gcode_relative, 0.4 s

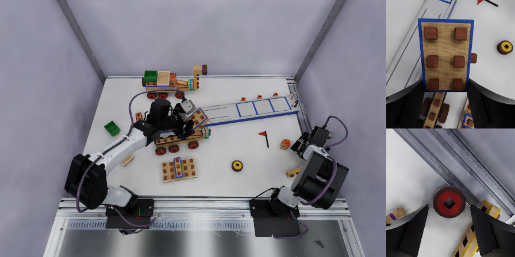R 244 -489 23, 41 -46 -79, -72 -69 2, 70. L 308 51 177, 44 -74 -50, -86 -52 1, 63. Camera -173 15 960, 51 2 -86, 1 -100 -2

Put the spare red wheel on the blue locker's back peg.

T1 G91 G1 X1.0 Y-0.6 Z-2.7 A0.0 B0.0 C-0.4 S61.3
T2 G91 G1 X0.0 Y0.0 Z0.0 A0.0 B0.0 C0.0 S22.2
